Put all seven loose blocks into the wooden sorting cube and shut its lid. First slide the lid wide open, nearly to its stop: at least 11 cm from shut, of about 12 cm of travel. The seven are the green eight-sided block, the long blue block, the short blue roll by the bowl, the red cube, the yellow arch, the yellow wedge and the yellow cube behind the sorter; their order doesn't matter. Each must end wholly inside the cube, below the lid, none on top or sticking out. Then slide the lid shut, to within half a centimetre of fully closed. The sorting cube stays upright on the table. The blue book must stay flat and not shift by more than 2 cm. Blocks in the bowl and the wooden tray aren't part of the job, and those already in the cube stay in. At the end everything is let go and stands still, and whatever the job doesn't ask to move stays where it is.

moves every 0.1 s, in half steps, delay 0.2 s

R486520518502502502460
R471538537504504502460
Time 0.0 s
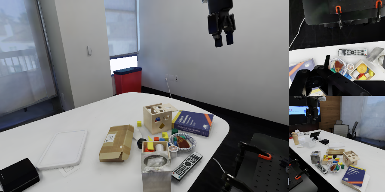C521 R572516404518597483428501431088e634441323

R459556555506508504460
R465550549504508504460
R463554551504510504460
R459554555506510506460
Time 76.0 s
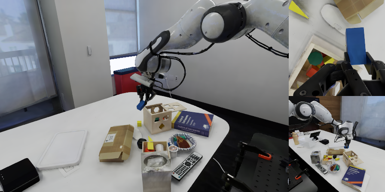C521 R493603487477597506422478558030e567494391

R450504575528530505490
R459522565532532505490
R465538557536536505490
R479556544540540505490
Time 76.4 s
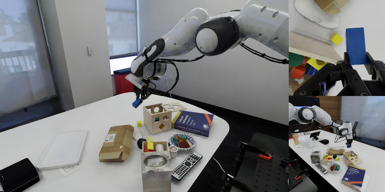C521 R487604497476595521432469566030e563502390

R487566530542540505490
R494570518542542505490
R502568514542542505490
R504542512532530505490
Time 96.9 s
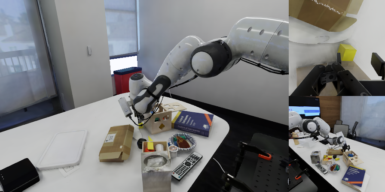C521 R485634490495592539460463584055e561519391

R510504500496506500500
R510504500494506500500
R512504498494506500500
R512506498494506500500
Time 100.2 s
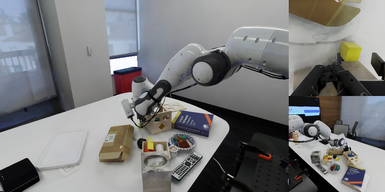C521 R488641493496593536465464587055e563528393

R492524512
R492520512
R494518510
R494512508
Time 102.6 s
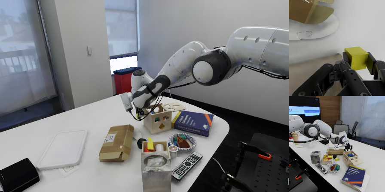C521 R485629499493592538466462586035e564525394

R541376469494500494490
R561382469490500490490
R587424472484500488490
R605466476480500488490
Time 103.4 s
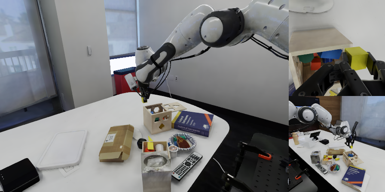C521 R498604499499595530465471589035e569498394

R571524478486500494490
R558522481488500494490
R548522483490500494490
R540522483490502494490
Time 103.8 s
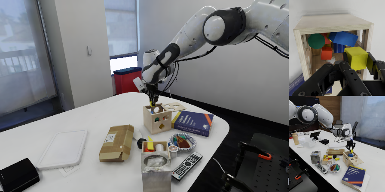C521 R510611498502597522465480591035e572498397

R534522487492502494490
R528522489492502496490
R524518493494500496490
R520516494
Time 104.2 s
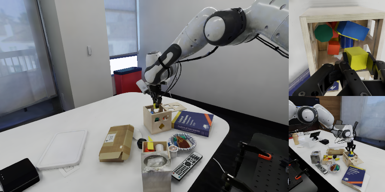C521 R515614497505598518465485592035e573498398

R518514498496500498490
R516514498496502498490
R516514498496502498490
R510510500
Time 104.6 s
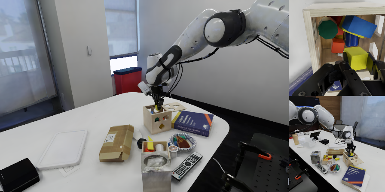C521 R518617496507599515464488593035e574499398

R506504500
hold
hold
hold
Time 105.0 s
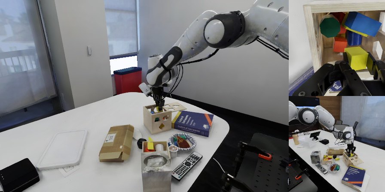C521 R519618496507599514465489593035e574500399

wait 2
R504514514504488502490
R503528526512474504490
R501540530514472506490
R503548528516474506490
R504544518512482504490
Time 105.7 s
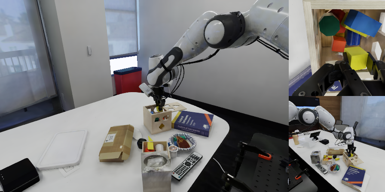C521 R520619498505599515459488590035e575501399

R502536510510488502490
R498526506508492500490
R496520506508494500490
R496512506508494500490
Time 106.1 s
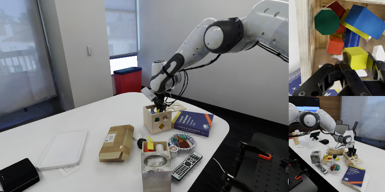C521 R521626500502598518453485587034e576505401

R496504506508496500490
R496502508508496500514
R496500508508496500507
R498500508508496500507
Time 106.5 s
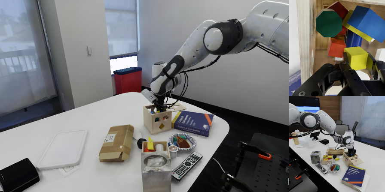C521 R521628499502598519452485586034e576506401

R498500508508496500500
R498500506508496500500
R498500506506496500500
R498500506506496500500
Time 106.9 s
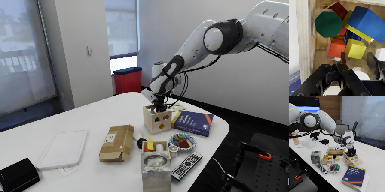C521 R520628499501598519452484586041e576506401

R498500506506496500500
R500500506506496500500
R500500506506496500500
R496462484504490500500
R491424464504484498500
R485396438500474498500
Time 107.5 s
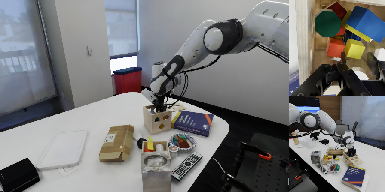C521 R520628500501598520451483586041e576505401

R484380418496464496500
R486392402494456494500
R494412394492450492500
R500444394490446488500
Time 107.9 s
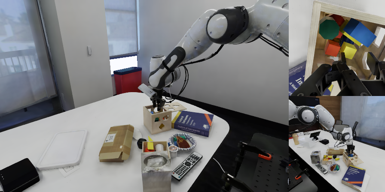C521 R514616495498598520441483579041e577496399

R504468398488446488500
R506486404488444488500
R506494408490444490500
R506504412490444490500
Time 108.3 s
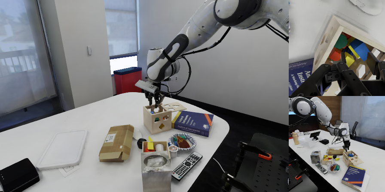C521 R510608483495599515421487561041e579485395

R506510412492444490500
R504522412492444488500e500476486
R504532412492444488500e496484488
R504546418492448490500
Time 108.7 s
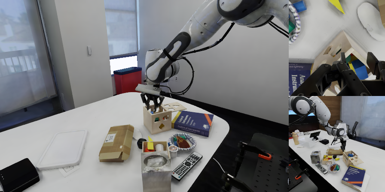C521 R507610472495600508407492536041e580483395

R502560426494452490500
R503564438496460492500
R501568454498468492500
R501564468500476494500
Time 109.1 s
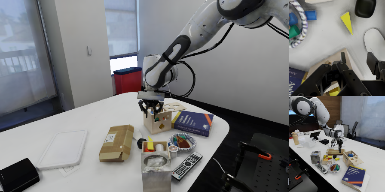C521 R505616461497600502401496512041e579484395

R498554478502482496500
R494546488502486498500
R492538494504488500500
R492530498504490500500
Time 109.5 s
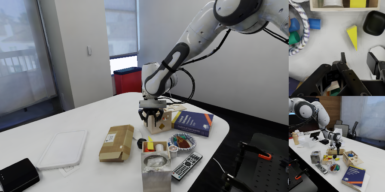C521 R506625454500600499400500500041e578488396

R492528498504490500500
R492524498504492500500
R492524498504492500500
R492524498504492500500
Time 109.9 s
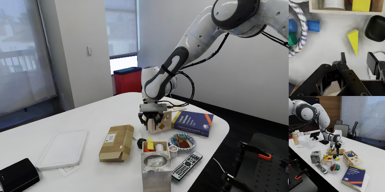C521 R505629453500600498400500496041e577491397

R494522500506494500500
R494516502506496500500
R496512502506496500500
R496508504506496500500
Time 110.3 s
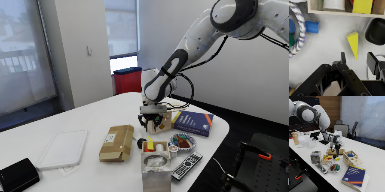C521 R505632452500600497400499493041e577492397

R496506504506496498500
R496506504506498498500
R498506502506498498500
R500508502
R500508502
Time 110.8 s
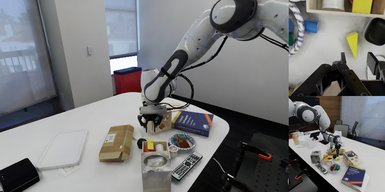C521 R504632452499600497400499493041e576493397

R500508502
R500506502
R500506502
R500506504
R500506504
R500506504
R502506502
R502508502
R502506502
R502506502
R502504504
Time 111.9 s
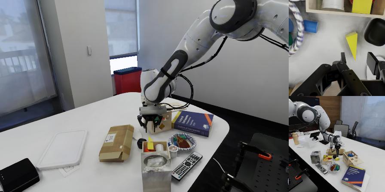C521 R504632452500600498400499492041e576493397

R502504504
R502504504
R502504504
R502504504
R502504502
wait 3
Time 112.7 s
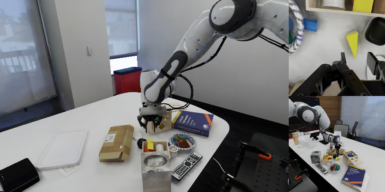C521 R504633453500600499400500491041e576493397

hold
hold
hold
hold
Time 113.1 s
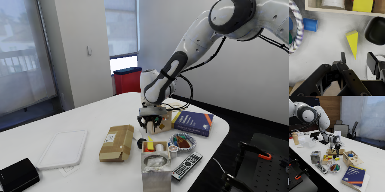C521 R504633453500600500400500492041e575493397

hold
R504520494
R508542490
R506556494
R500566498
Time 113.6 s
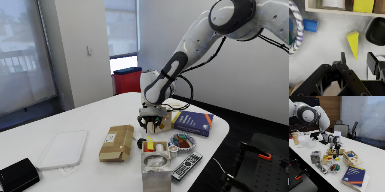C521 R504634453500600500400500492041e575494397

R496560504
R492552510
R490532514
R490524514
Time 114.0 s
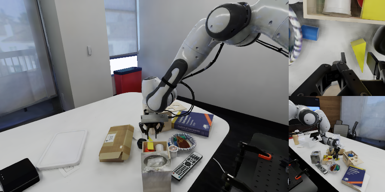C521 R506643451501600500400501492041e574498398

R490522514
R498514510
R504510508
R510504506
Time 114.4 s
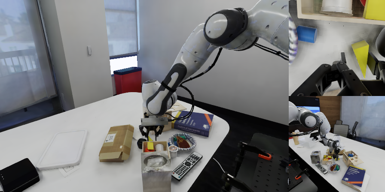C521 R506647451500600500400500492041e573502399

R508500506
R510500504
R514498502
R516498500
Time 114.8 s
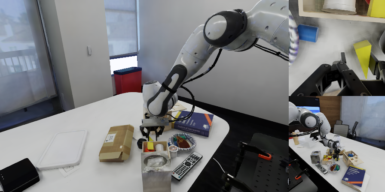C521 R507647452501600500400501492041e573502399

R512498500
R510496500
R506494500
R506492500
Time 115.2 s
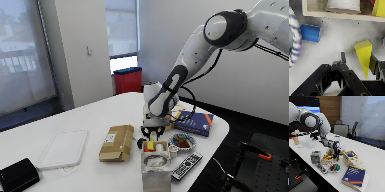C521 R508648452501600501400501492041e574502399

R504492500
R504492500
R506492500
R506492500
R506492500
R506492500
R504492500
R504492498
R502492498
R500492496
R500492496
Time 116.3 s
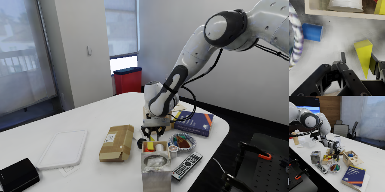C521 R509648452501600501400501492041e574502399

R500492496
R500492496
R500492496
R500494496
R500496496
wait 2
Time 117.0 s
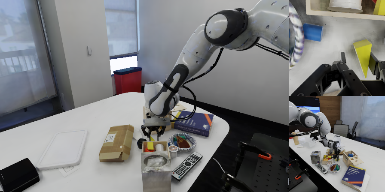C521 R509647452500600500400500493041e574502399

hold
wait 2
R496502498500502500493
R490502494500506500493
R488500488500506500500
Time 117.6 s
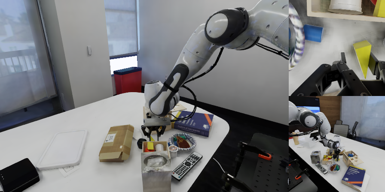C521 R509647452500600500400500492040e575501399

R490500484500506500500
R492500482500506500500
R494500480500506500500
R494500486500506500500
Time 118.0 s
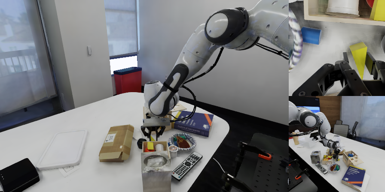C521 R508647450500600499400500492034e574501399

R494498492502506500500
R494498496502506500465
R496498498502506500465
R496500498502506500470
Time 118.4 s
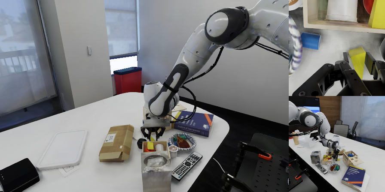C521 R508647448500600499400500492032e574501399

R496500498502506500475
R496500500502506500475
R494500500502506500475
R494500500
R494500500
R494500500
R494500500
R498460500
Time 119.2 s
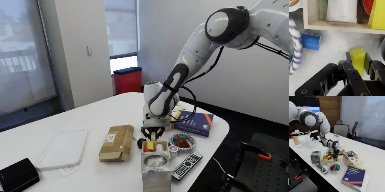C521 R508647448500600499400500493025e574500399

R504422500
R508388500
R512368498
R516362494
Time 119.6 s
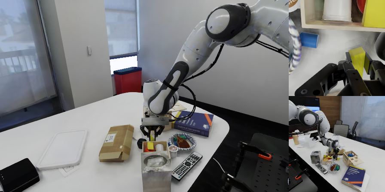C521 R506642449499600500400499495025e575497398

R520364490494500496490
R524370497494498496490
R526374501492496498490
R530382517492490498490
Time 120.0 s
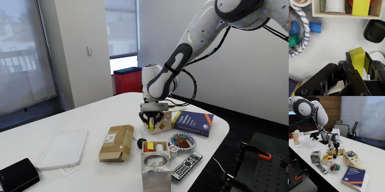C521 R506623451499600503400499495025e578483394

R531386533492486496490
R535408551492480496490
R533430563490478496490
R528448573490476498490
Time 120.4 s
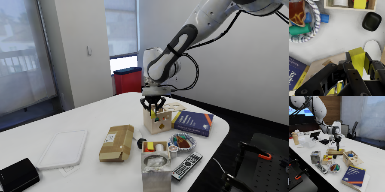C521 R509605455500600503400500492025e584474391

R524472583490476498490e505532528
R520488588490474498490e497548536
R516502594490474498490
R506514574490478500490
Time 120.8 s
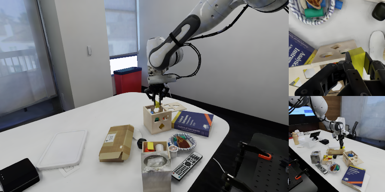C521 R515595466502600502402503481025e588472391

R508518578490478500490
R512520584490478500490
R516516596490474498490
R512514578490480500490
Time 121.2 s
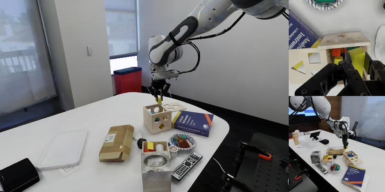C521 R519594477504600501404504471025e588477395

R507542566492480500490
R501568552492478500490
R499578542492480498490
R497580530494482498490
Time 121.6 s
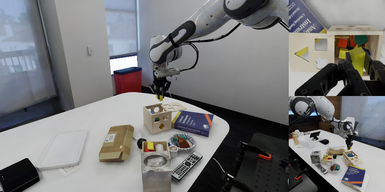C521 R521596486504600500408504462025e587485400

R498572520496486496490
R496560512498488496490
R496548510498488498490
R496538512500490498490
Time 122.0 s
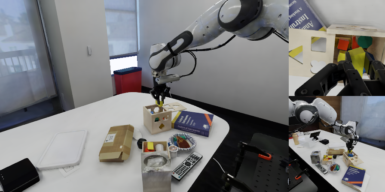C521 R521606488505600497410503456025e586493403

R498532516500492500490
R500532516502492500490
R500532516502492500490
R500534516502492500490
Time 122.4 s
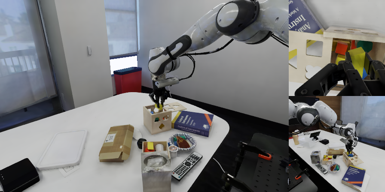C521 R521610487506600496412503453025e585496403

R500534514502492500490
R500528516502494500490
R500522518502494500490
R500516518
